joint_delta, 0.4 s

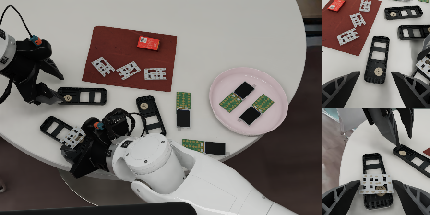R joints -66 -60 29 -93 37 26 -5, 438 61 16, 55 61 -57, 74 -67 0, 50. L joints 36 -70 -45 -39 6 8 -72, 554 96 40, 7 -57 -82, -99 -13 0, 51. Camera -1 -16 853, 52 -11 -85, -7 -99 8

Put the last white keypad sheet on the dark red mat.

R544452552576535527471493 L497525494442496540477493
